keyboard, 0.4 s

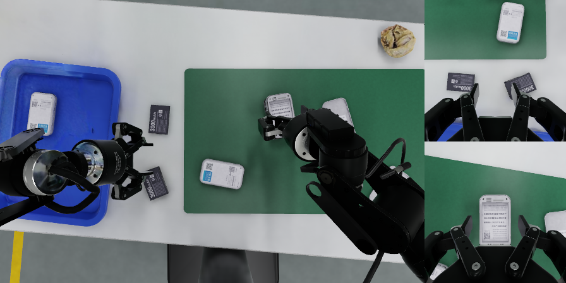R 157 625 72, -7 91 41, 99 1 16, 77. L -142 587 -30, 34 94 0, -1 0 -100, 56. Camera 695, -1 100 1, 100 1 0

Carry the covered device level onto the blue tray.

R> a1 L> d53 f14 s13 e3 z2
